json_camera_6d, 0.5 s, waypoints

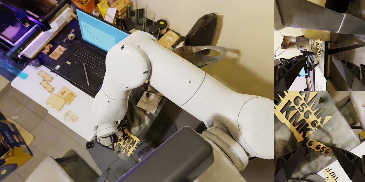R -122 190 818, 0 32 95, -95 29 -9, 77. L -135 372 701, 49 -58 65, -23 63 74, 88. Camera 848, 0 -32 -95
{"right": {"position": [-0.122, 0.190, 0.818], "rotation": [0.301, 0.904, -0.304, -0.954, 0.286, -0.094], "gripper": 0.077}, "left": {"position": [-0.135, 0.372, 0.701], "rotation": [0.838, 0.516, -0.176, -0.232, 0.629, 0.742], "gripper": 0.088}}

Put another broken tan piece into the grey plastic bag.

{"right": {"position": [-0.107, 0.165, 0.758], "rotation": [0.253, 0.917, -0.309, -0.967, 0.241, -0.077], "gripper": 0.061}, "left": {"position": [-0.135, 0.372, 0.701], "rotation": [0.838, 0.515, -0.177, -0.231, 0.630, 0.742], "gripper": 0.088}}
